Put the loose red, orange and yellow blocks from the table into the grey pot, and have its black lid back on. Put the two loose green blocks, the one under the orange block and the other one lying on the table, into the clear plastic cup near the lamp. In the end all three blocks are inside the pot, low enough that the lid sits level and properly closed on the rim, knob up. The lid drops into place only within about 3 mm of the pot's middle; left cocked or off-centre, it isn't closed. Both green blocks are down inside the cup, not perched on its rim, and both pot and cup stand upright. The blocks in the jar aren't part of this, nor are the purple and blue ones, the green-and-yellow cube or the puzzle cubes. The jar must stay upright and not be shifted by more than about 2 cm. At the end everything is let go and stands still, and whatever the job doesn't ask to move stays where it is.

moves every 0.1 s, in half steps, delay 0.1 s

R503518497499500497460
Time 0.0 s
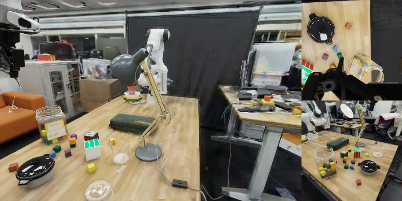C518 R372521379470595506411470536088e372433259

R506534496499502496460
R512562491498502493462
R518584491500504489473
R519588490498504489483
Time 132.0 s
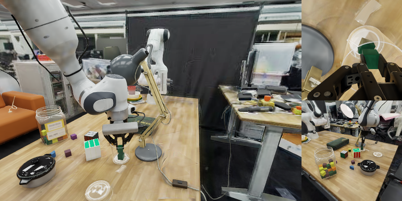C518 R465608400497599513402500481025e415463328

hold
hold
hold
hold
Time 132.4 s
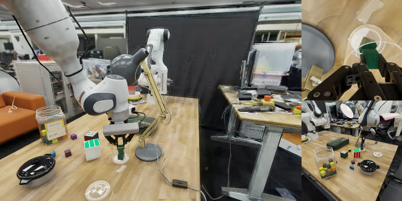C518 R465608400497599515402500480025e416463327

hold
hold
hold
R499500497498500499514
R499500497498500499507
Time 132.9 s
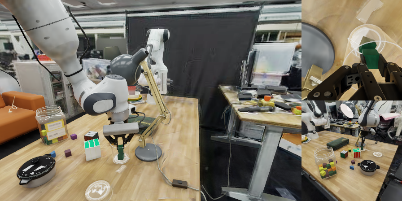C518 R465608400497599515402500480025e416463327

R499498497498500499507
hold
hold
hold
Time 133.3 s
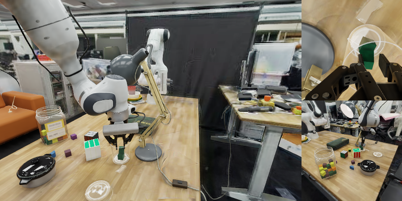C518 R465608400497599515402500480032e416463327

hold
hold
hold
hold
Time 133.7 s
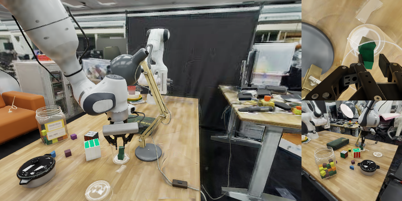C518 R465608400498599514402500480032e415463327

R501492498
R499484497
R499472496
R498460493
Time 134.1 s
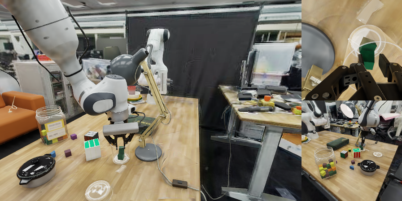C518 R465608400498599514402501480032e415462327

R498438489
R493418483
R487398470499500504540
R479384457497500503540
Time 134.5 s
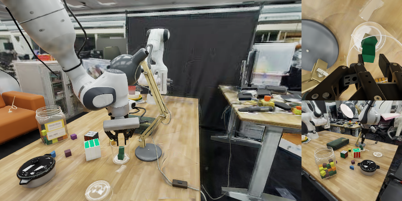C518 R467600400499599516402502480034e412458324

R474390448497500503540
R471400443497500503540
R474432455497500503534
R478462467495500502524
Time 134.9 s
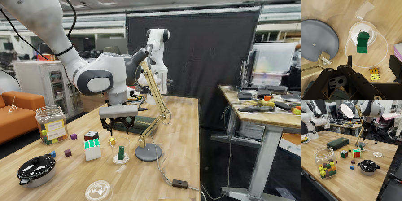C518 R465587396498599516402502480068e408450317

R485484478495500502515
R490494486495500502505
R494498492
R496496494
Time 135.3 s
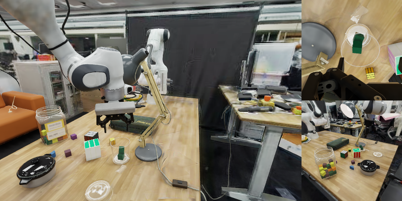C518 R463584393498599516402501480088e406447313

R498494495
R499494497
R500492500
R502494501
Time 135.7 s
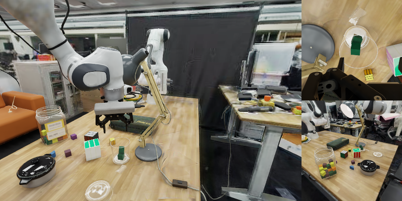C518 R463584392497599514402500480088e406447313

hold
hold
hold
hold
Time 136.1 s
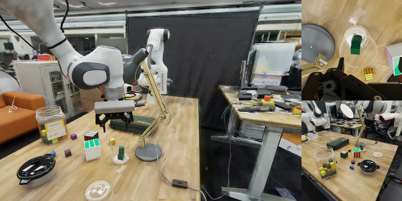C518 R463583392497599514402500480088e406446313

hold
hold
hold
hold
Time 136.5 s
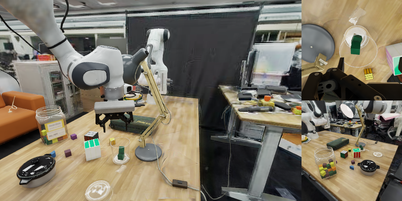C518 R463583392497599514402500480088e406446313

hold
hold
hold
hold
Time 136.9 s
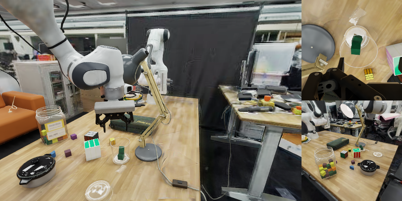C518 R463583392497599514402500481088e406446313

hold
hold
hold
hold
